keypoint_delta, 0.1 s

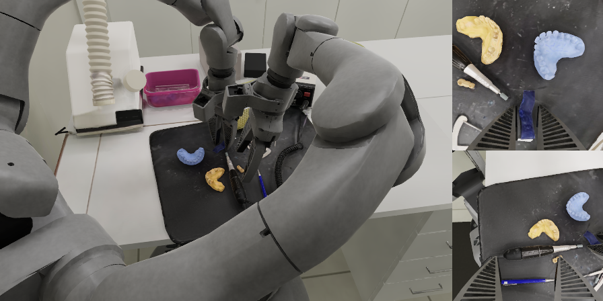R 43 644 602, -26 97 -3, -10 0 99, 89. L -11 736 767, 0 100 0, -80 0 60, 32. Camera 756, 0 71 71, 100 0 0

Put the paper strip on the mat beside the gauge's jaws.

R500500500501501495500501504 L500500500496500503504500497
